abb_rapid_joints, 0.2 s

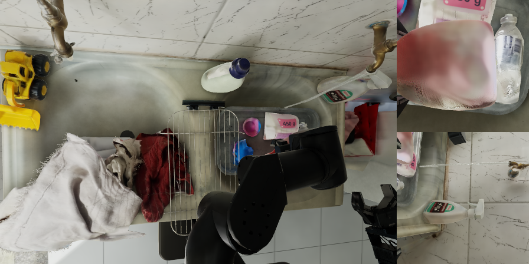R joints 75 -22 -31 -148 -36 1 5, 269 -334 180, 96 15 -25, 15 -99 -2, 107. L joints 98 177 80 -83 90 68 1, 344 -100 41, -8 -21 -97, -98 -17 12, 71. Camera 444 324 717, -2 -21 -98, 0 -98 21
T_ROB_R: MoveAbsJ [75.1,-22.2,-31.4,-147.9,-36.2,1.1,4.7], vmax, fine, tool0;
T_ROB_R: g_MoveTo 106.6;
T_ROB_L: MoveAbsJ [98.3,177.2,79.9,-83.3,89.7,67.5,0.8], vmax, fine, tool0;
T_ROB_L: g_MoveTo 71.3;

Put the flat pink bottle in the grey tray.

T_ROB_L: MoveAbsJ [100.2,179.4,76.9,-83.1,79.9,64.9,-7.4], vmax, fine, tool0;
T_ROB_L: g_MoveTo 30.3;
